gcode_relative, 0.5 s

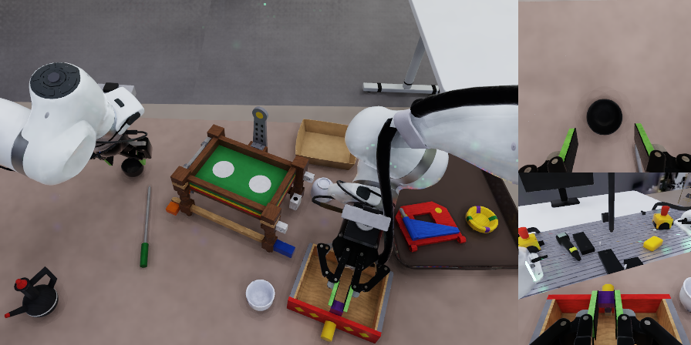R 276 -185 58, -88 33 -35, 35 94 0, 22. L 586 265 63, 35 2 -94, 4 -100 -1, 70. Camera 12 -52 743, 63 2 -78, 3 -100 0

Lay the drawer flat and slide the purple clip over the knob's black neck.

T1 G91 G1 X-1.1 Y0.7 Z-11.4 A-0.1 B0.2 C0.6 S0.0
T2 G91 G1 X0.0 Y0.0 Z0.0 A0.0 B0.0 C0.0 S69.9
